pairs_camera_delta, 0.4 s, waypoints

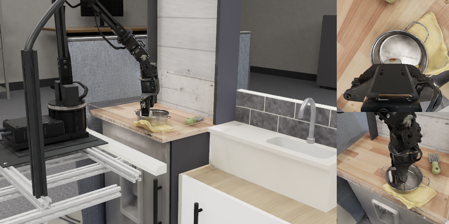R -60 -11 1155, 6 89 46, -19 46 -87, 40. Camera 322, 1 -97 -25

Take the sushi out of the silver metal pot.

position x=+0 y=+16 z=+7 rotation rx=-0.8 ry=-1.3 rz=+0.4 grip=-1
